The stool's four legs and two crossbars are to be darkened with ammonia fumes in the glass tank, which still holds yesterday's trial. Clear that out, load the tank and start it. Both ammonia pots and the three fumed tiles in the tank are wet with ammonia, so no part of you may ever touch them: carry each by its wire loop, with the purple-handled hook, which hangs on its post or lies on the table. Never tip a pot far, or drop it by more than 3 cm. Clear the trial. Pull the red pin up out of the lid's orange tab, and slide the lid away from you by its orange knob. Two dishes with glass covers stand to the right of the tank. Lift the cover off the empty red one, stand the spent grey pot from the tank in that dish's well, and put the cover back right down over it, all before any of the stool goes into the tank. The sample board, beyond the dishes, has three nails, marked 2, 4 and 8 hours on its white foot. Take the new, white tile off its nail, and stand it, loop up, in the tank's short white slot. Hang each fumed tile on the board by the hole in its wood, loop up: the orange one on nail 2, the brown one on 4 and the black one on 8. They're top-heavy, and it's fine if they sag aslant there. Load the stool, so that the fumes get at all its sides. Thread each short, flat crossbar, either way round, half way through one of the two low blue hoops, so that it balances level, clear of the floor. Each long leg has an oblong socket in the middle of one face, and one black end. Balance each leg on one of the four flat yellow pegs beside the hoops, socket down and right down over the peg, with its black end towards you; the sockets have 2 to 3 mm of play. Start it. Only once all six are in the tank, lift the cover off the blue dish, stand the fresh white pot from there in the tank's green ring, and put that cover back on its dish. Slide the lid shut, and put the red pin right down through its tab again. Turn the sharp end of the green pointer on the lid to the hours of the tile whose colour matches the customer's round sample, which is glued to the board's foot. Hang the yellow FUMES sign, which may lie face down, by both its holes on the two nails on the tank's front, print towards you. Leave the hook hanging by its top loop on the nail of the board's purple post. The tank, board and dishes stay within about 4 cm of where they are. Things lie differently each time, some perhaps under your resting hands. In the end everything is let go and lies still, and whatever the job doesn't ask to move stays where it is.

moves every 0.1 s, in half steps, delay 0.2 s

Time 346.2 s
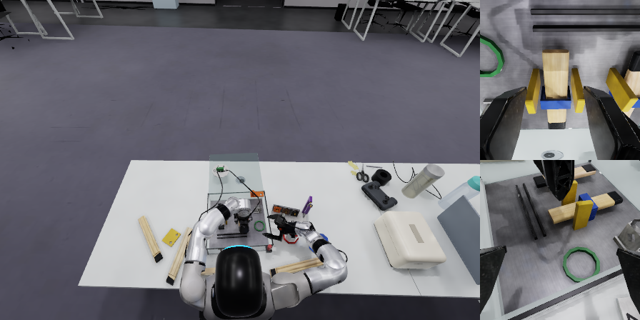C549 R535737351416546529533500594079e583693297 L509743357499600510400500493042e475687325

R524502484496492473489 L430482511490486484500
R517504486498494480500 L455490504492492488500
R516504487497494479500 L456486499493492486500
R517500486497494479500 L447480497493490486500
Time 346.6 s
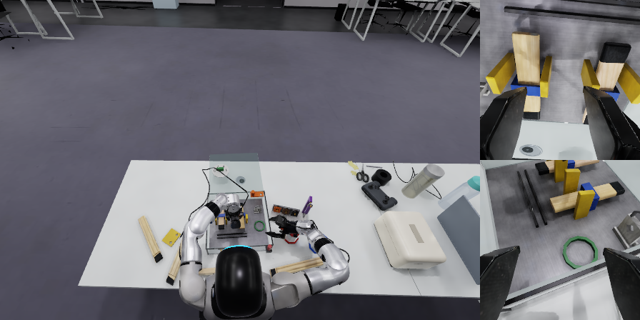C549 R538737349421555527530498595060e583690296 L499740360504600507401505484042e467685325

R523498485496492473500 L432474497495488485500
R518500489496494480500 L456482494495494488500
R516498490497494479500 L455484491496494489500
R520496488498494477500 L447484489496490489500
